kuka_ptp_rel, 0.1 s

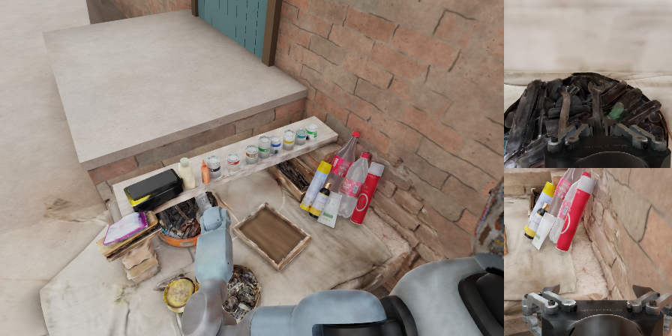R joints -110 78 72 136 17 -33 -39, 303 -334 232, 79 21 -58, 26 -97 0, 104. L joints 32 -45 -3 -66 -69 21 -31, 660 568 109, 71 38 -60, 47 -88 0, 16. Camera -143 393 1099, 72 -7 -69, -8 -100 1

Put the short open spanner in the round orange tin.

L: PTP_REL {A1 -0.01, A2 -0.02, A3 -0.02, A4 -0.04, A5 -0.02, A6 0.00, A7 -0.06}
L: GRIP(0.0)
